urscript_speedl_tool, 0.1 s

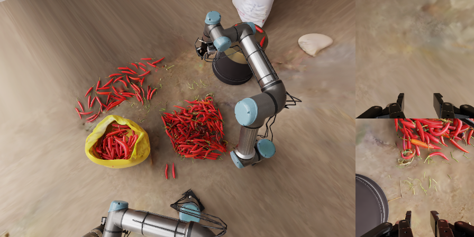R 179 1008 754, 0 100 0, -99 0 -17, 33. L -374 1111 -263, 0 100 0, -4 0 -100, 49. Camera 1328, 0 95 31, 100 0 0

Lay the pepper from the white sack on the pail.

speedl(in_tool([0.172, 0.239, 0.099, 0.00, 0.00, 0.00]), a=5) # right
rq_move(158) # right
speedl(in_tool([0.000, 0.000, 0.000, 0.00, 0.00, 0.00]), a=5) # left
rq_move(111) # left
